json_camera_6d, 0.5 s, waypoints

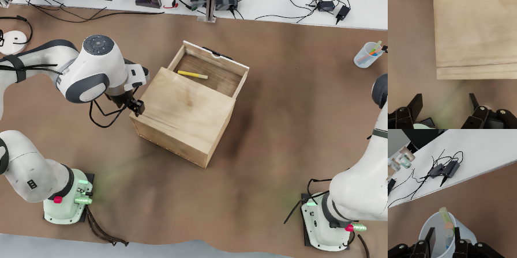R 916 -377 1294, -37 -47 80, 85 17 50, 32. L -230 -69 971, -1 38 92, 90 42 -16, 70. Camera 1164, 1 -39 -92
{"right": {"position": [0.916, -0.377, 1.294], "rotation": [0.376, -0.864, -0.335, 0.848, 0.175, 0.500], "gripper": 0.032}, "left": {"position": [-0.230, -0.069, 0.971], "rotation": [0.446, -0.826, 0.346, 0.895, 0.415, -0.163], "gripper": 0.070}}

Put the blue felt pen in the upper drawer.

{"right": {"position": [0.920, -0.382, 1.301], "rotation": [0.387, -0.858, -0.336, 0.845, 0.184, 0.503], "gripper": 0.032}, "left": {"position": [-0.230, -0.069, 0.971], "rotation": [0.446, -0.825, 0.347, 0.895, 0.416, -0.162], "gripper": 0.070}}
